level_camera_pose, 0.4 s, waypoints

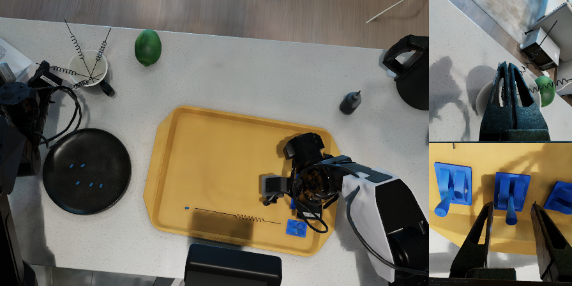R 198 1073 163, 0 100 0, 11 0 99, 33. L -361 963 435, 0 37 93, 77 -60 24, 1. Camera 1118, 0 96 26, 100 0 0
R549768291500600500511500599033 L410741359500537593577440524001

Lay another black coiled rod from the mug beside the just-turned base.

R549768291500600500511500599035 L398714356500537593577441524000
